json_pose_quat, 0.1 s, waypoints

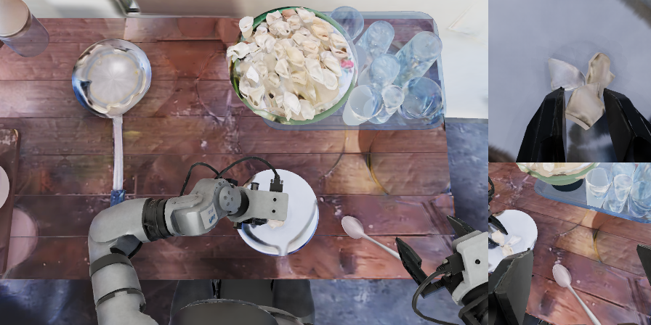R 165 -277 244, 74 33 -58, 38 -92 -3, 80. L 212 -50 44, -6 -54 -84, -99 11 1, 29. Camera 150 -7 865, 19 0 -98, 0 -100 0
{"right": {"position": [0.165, -0.277, 0.244], "rotation": [0.101, -0.874, -0.167, -0.445], "gripper": 0.080}, "left": {"position": [0.212, -0.050, 0.044], "rotation": [0.212, 0.642, -0.713, 0.187], "gripper": 0.029}}

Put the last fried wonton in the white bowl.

{"left": {"position": [0.213, -0.051, 0.041], "rotation": [0.209, 0.643, -0.713, 0.187], "gripper": 0.041}}
